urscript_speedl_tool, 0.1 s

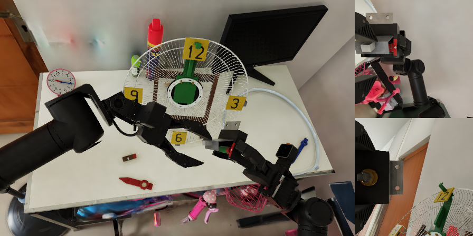R 219 593 254, -80 -44 40, -28 87 41, 84. L 152 582 223, 91 36 -20, -33 32 -89, 60. Camera 893, 13 87 47, 99 -14 0

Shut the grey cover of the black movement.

speedl(in_tool([0.000, 0.000, 0.000, 0.00, 0.00, 0.00]), a=5) # right
rq_move(152) # right
speedl(in_tool([-0.003, 0.067, 0.091, 0.00, 0.00, 0.00]), a=5) # left
rq_move(113) # left
